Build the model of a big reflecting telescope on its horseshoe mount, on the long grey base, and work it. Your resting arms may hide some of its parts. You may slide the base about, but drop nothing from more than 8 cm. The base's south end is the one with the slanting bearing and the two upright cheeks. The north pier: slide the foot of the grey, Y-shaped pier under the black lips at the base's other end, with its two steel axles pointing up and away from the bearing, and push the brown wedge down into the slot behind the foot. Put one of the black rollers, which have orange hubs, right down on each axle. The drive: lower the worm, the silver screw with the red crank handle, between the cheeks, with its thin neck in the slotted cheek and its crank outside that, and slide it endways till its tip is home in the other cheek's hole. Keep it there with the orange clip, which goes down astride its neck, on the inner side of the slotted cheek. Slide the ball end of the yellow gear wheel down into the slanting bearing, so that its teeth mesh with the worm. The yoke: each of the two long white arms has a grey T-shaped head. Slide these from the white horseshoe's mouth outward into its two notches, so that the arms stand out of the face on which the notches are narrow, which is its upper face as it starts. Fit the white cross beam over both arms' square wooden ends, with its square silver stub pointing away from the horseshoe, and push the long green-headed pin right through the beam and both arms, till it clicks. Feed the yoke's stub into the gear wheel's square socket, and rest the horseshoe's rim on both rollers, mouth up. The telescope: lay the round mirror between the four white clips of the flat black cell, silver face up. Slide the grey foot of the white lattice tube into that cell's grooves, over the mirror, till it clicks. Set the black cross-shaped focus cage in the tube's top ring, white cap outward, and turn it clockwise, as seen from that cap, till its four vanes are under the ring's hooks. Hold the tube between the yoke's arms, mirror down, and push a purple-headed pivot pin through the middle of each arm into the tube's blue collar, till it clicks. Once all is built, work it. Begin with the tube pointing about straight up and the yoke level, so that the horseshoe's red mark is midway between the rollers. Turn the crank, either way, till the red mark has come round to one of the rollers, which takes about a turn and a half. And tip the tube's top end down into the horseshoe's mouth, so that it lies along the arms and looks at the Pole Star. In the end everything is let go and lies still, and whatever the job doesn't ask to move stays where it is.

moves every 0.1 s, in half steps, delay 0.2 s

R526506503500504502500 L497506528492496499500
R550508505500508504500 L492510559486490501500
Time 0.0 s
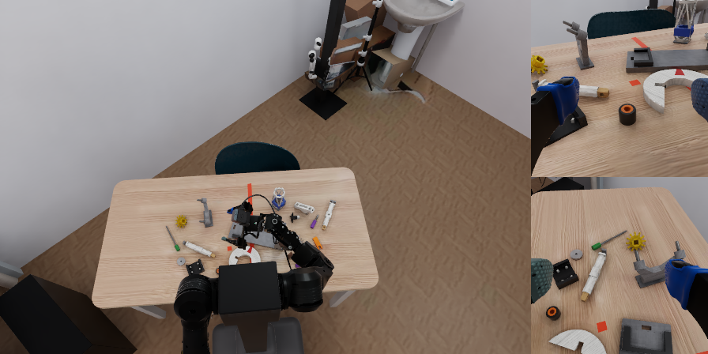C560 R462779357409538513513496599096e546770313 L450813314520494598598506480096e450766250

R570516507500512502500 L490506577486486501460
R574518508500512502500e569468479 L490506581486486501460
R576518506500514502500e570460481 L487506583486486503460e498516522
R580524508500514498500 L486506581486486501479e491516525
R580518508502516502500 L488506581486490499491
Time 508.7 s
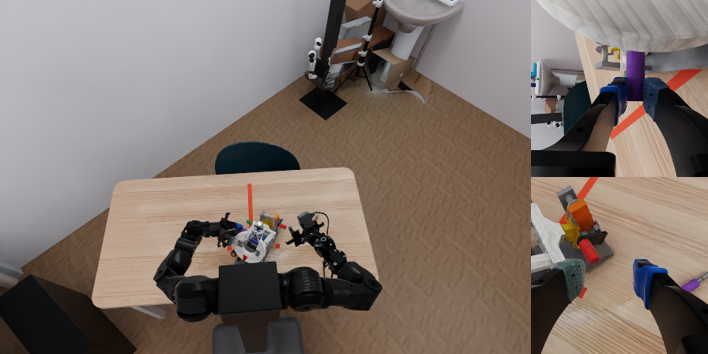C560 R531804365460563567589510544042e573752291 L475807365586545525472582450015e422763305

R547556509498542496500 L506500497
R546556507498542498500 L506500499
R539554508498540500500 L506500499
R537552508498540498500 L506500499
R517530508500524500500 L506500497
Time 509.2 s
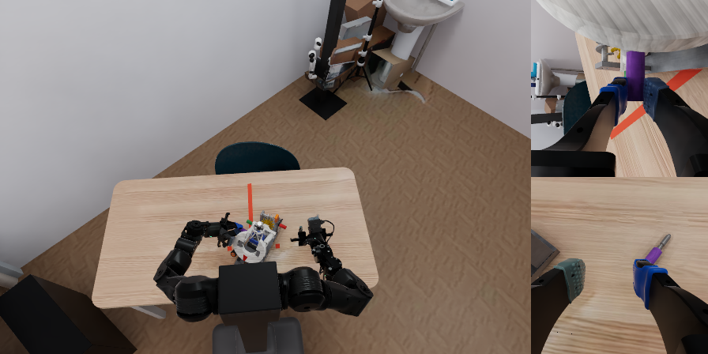C560 R544817368488564576599506510042e567760288 L475807365586545525472582450015e422763305

R511528507500524502500 L506500497
R517530510500530500500 L506500497
R513526507500524500500 L506500499
R505522509500522500500 L506500499
R507520509500526498500 L506500499
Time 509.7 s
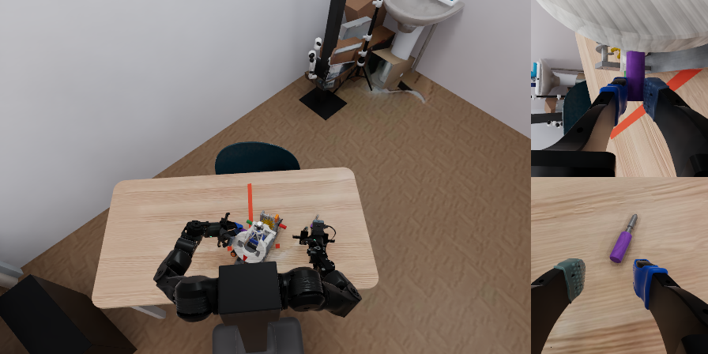C560 R548825369507564577599505486042e560767289 L475807365586545526472582450015e422764305

R503520508502524500500 L506500497
R497512508502514500500 L506500499
R499512506502516498500 L506500499
R499512508502522498500 L506500499
R495516508502524498500 L506500497
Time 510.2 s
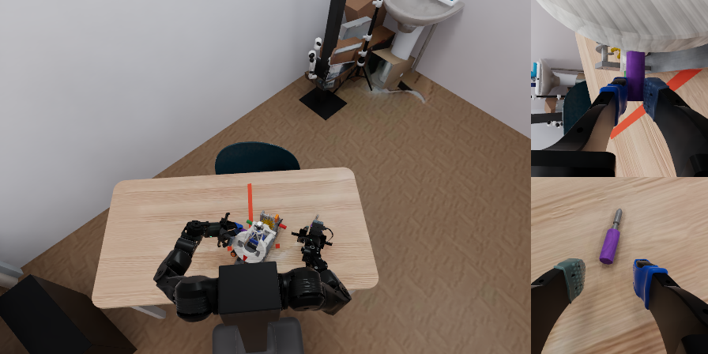C560 R550828371522562575595503469042e553772290 L475807365586545526472582450015e422764305

R491508507502514500500e458520502 L506500499
R489506507502512500500e458520500 L506500499
R492508503500518500500 L506500499
R490512497498512500500 L506500499
R492502503 L506500497
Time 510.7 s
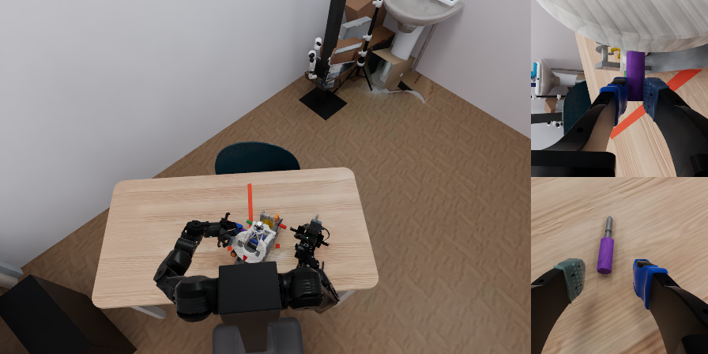C560 R550830372536561571589501454042e546776292 L475807365586545526472582450015e422764305

L506500499
L506500499
L506500499
L506500499
L506500499
L506500499
L506500499
L506500499
L506500499
L506500499
L506500499
R499512508 L506500499
R501522514 L506500499
R498526516 L506500499
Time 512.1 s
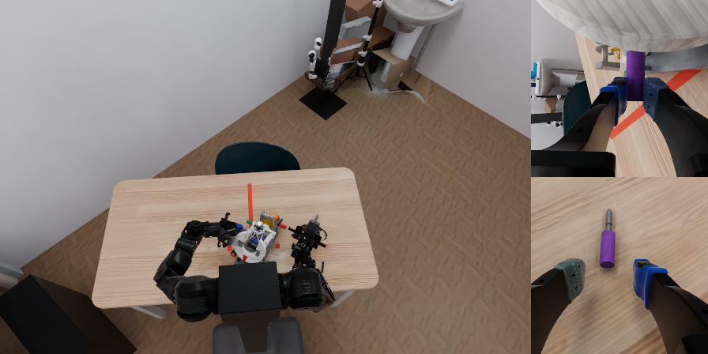C560 R550831372537560571588501453042e543777293 L475807365586545526472582450015e422764305

R497518514 L506500499
R499512512 L506500499
R501508512e481504512 L506500499
R505508513e481504512 L506500497
R503510510 L506500499
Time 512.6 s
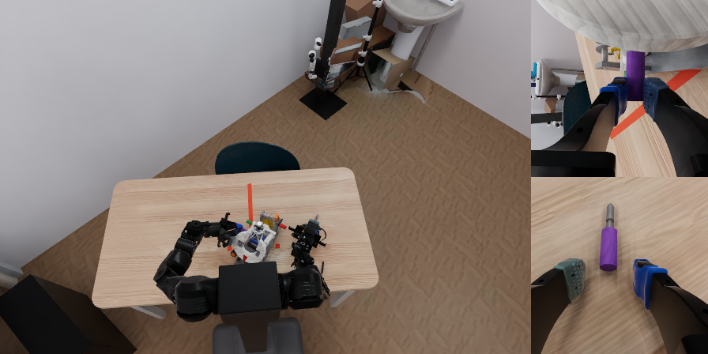C560 R550835376537560571588500453042e540777297 L475807365586545526472582450015e422764305

R503510512 L506500499
R503506510 L506500499
R501500508 L506500497
R498500504 L506500499
R498500502502500500460 L506500499
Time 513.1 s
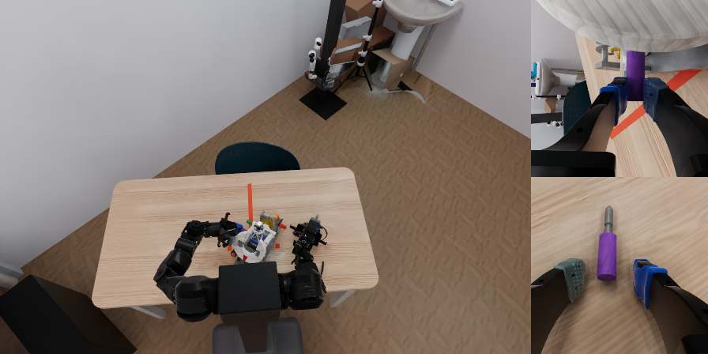C560 R551838377537560570588501453042e537778300 L475807365586545526472582450015e422764305

R498500500502500500460 L506500499
R500500500502500500473 L506500499
R500500500500500500486 L506500497
R500500500500500500487 L506500499
R498498502500498500487 L506500499
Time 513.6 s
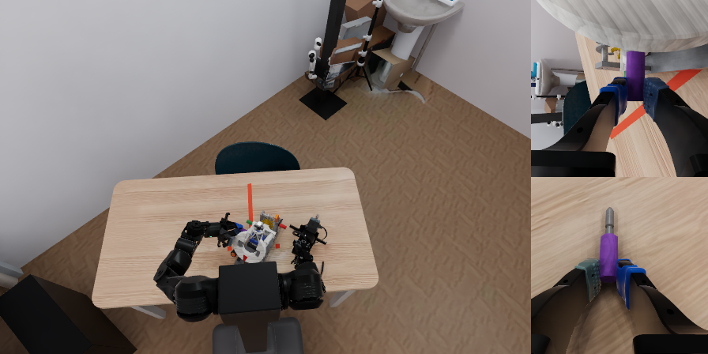C560 R551838377537560571588501452015e538778300 L475807365586545526472582450015e422764305

L506500499
L506500499
L506500499
L506500499
L506500499
L506500499
L506500499
L506500499
L506500497
L506500499
L506500499
L506500499
L506500499
R500480498 L506500497
R500462498 L506500499
R498460482504484502490 L506500499
R496472463503470506490 L506500499
R499486448500464504490 L506498499
R501488450500462504490 L506500499
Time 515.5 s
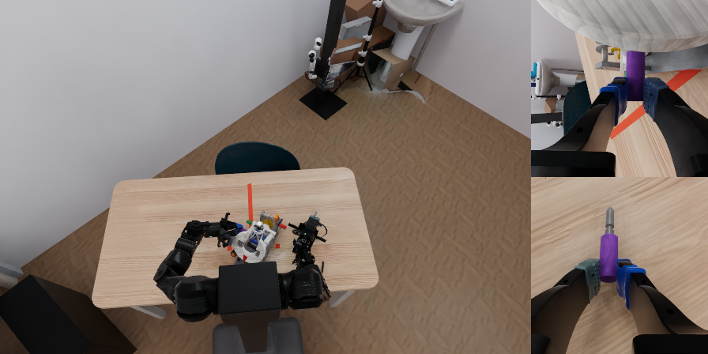C560 R548830376527559576592506462015e543776294 L475807365586545526472582450015e422764305

R497488455500460502490 L506500499
R496488459498460500490 L506500499
R494488463498460500490 L506500499
R492486465498460498490 L506500499
R488486463500460498490 L506500499
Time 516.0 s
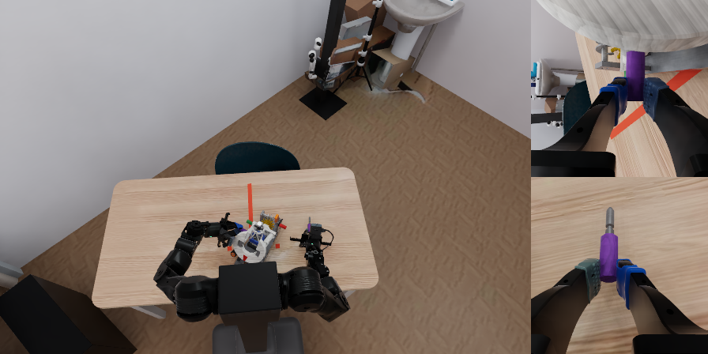C560 R545827367497559580599510496014e555770284 L475807365586545526472582450015e422764305

R486484464502460500490e532470483 L506500499
R484486462500460500490 L506500497
R484484462502460500490 L506500499
R482482462504460502490 L506500499
R482484462504460502490 L506500499
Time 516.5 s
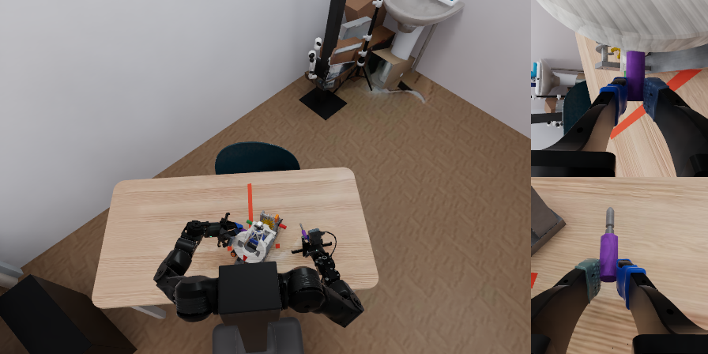C560 R539823359468558575594512531014e563764281 L475807365586545526472582450015e422764305

R478484460506460503490 L506500499
R476482459506460503490 L506500499
R474482457506462505490 L506500499
R472482459508462505490 L506500497
R466482456510460505490 L506500499
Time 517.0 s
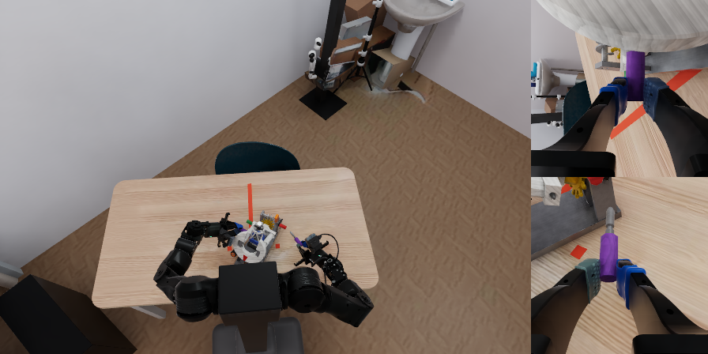C560 R532818350441552562577513562014e568758281 L475807365586545526472582450015e422764305

R464480458508462505490 L506500499
R479486474504478502490 L506498499
R480488482504484500490 L506500499
R478488480502484500490 L506500499
R476486479502484500490e513482513 L506500499
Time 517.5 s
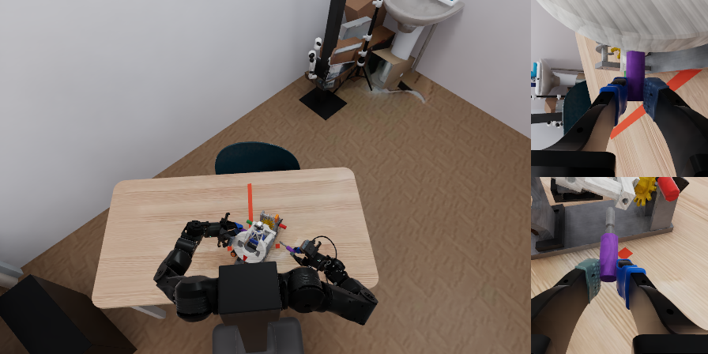C560 R525814342426548547558510581014e571754283 L475807365586545526472582450015e422764305

R482488484502488500490e513482515 L506500499
R487490493502492498490 L506500499
R490492503 L506498499
R487494505502498500490 L506500497
R485496505 L506500499
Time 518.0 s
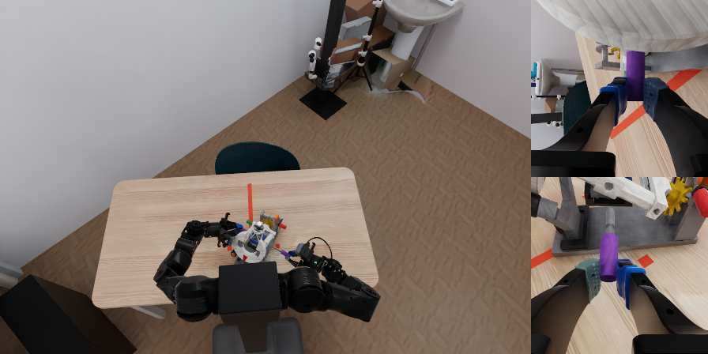C560 R520812338422548540550510586014e572752284 L475807365586545526472582450015e422764305

R485494507500498500490 L506500499
R483494506 L506500499
R489494507 L506500499
R493496505e503498510 L506500497
R498498504e503496510 L506498499
